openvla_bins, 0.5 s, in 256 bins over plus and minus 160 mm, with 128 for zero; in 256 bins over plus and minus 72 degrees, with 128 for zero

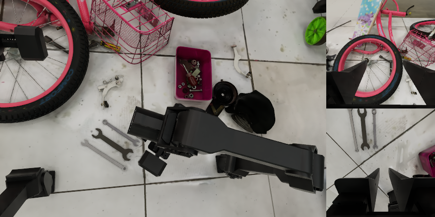R -3 91 554, -22 21 95, 52 -80 30, 21. L -339 -165 414, -19 -58 79, 98 -2 22, 86. Camera 702, 21 -22 -95

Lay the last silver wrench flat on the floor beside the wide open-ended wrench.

done
